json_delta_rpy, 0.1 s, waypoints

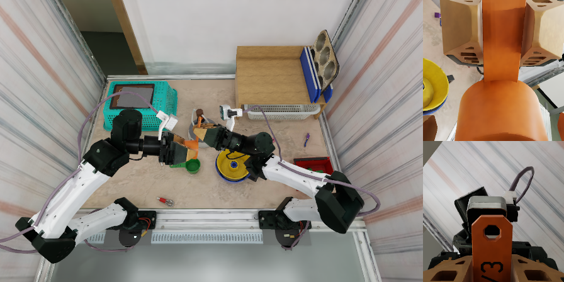R 187 21 383, 11 91 40, 69 22 -68, 21. L 144 45 345, 5 -96 -29, -67 -25 70, 82. Camera -168 -28 960, 48 1 -88, 0 -100 -1

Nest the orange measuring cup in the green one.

{"right": {"position": {"x": 2.1, "y": 5.3, "z": -14.9}, "rotation": {"roll": -4.8, "pitch": -2.0, "yaw": 1.7}, "grip": 0.01}, "left": {"position": {"x": -1.4, "y": 26.1, "z": 7.5}, "rotation": {"roll": 0.0, "pitch": -0.1, "yaw": -0.2}, "grip": 0.89}}
